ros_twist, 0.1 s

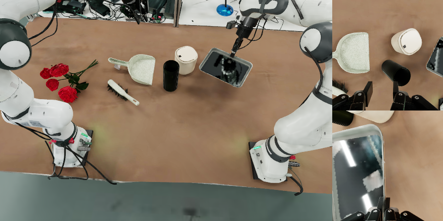R 538 -339 183, -40 19 -90, 78 -44 -44, 6. L 494 175 420, 2 -36 -93, -2 -93 36, 35. Camera -289 14 1030, 45 2 -89, 7 -100 1

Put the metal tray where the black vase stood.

right_twist: {linear: {x: 0.002, y: 0.112, z: 0.059}, angular: {x: -0.01, y: 0.00, z: -0.35}}
right_gripper: {position: 0.000}
left_twist: {linear: {x: 0.046, y: 0.074, z: -0.073}, angular: {x: -0.19, y: 0.05, z: 0.30}}
left_gripper: {position: 0.035}
